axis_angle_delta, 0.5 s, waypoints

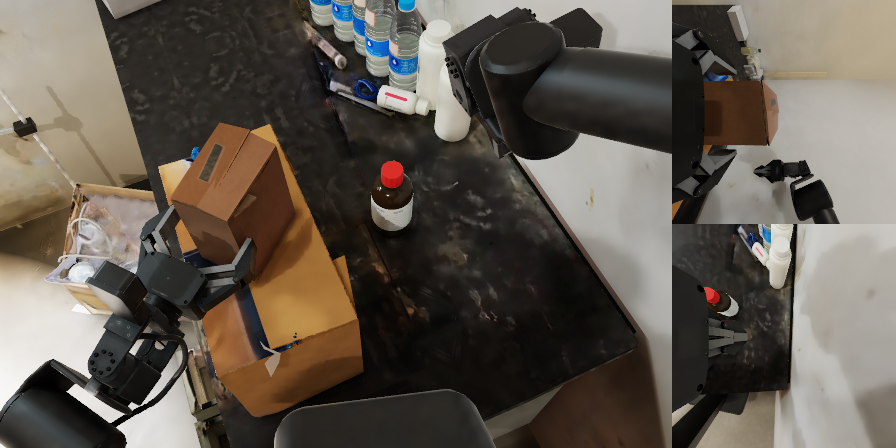R 517 -219 288, 5 -23 -97, -94 -34 3, 0. L 414 162 340, 86 -51 5, -52 -86 0, 104. Camera 11 3 997, 50 2 -87, -8 -99 -7

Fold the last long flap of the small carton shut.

right position: 0.0 0.0 0.0
left position: -4.6 2.8 3.5; rotation: 0.06 -0.67 -0.74 0.1; gripper: 10.4
